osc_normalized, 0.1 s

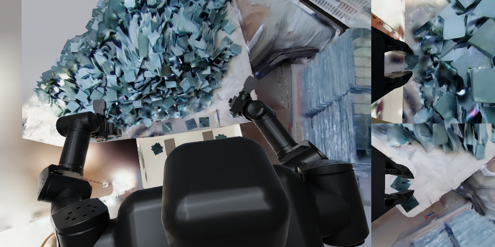R 409 -281 15, 24 -19 -95, -61 -79 0, 36. L 378 341 10, 4 1 -100, -5 -100 -1, 51. Camera 84 40 1166, 24 -5 -97, -18 -98 0

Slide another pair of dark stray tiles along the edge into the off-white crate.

[-0.053, 0.039, 0.002, -0.004, 0.001, 0.005, 0.27, -0.007, -0.090, -0.002, -0.006, 0.010, 0.008, -0.05]
